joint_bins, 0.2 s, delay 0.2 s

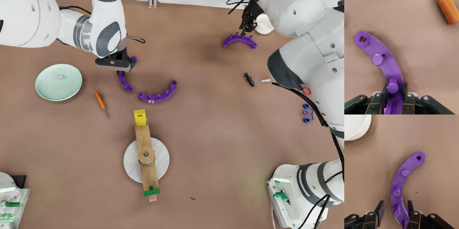R joints 42 70 -62 -71 61 107 71, 743 -456 66, -1 0 -100, -100 0 1, 43. L joints 116 -40 -153 -107 -25 140 162, 495 147 15, -1 3 -100, 6 100 3, 25. Camera -3 7 706, 38 -11 -92, -4 -99 10

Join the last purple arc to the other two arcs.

128 128 128 128 128 128 128 122 129 128 128 128 128 128 128 0
